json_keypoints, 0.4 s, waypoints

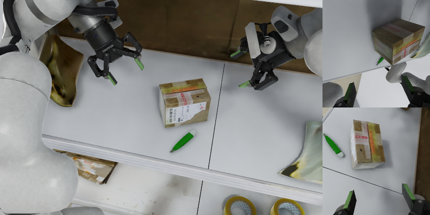R 423 -120 601, 15 63 -76, 84 32 43, 88. L 366 179 590, -20 -56 -81, 31 -81 49, 88. Camera -235 -14 1143, 67 11 -74, 16 -99 0
{"right": {"points": [404.6, -195.3, 692.9, 377.6, -137.2, 578.1, 468.4, -102.8, 624.5]}, "left": {"points": [389.8, 245.6, 686.8, 383.3, 134.8, 616.2, 349.5, 222.4, 563.8]}}

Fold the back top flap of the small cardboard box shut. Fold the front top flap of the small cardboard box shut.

{"right": {"points": [403.6, -196.9, 693.4, 376.7, -139.3, 578.3, 467.5, -104.9, 624.6]}, "left": {"points": [388.6, 246.8, 688.8, 382.2, 136.3, 617.8, 348.4, 224.2, 565.7]}}
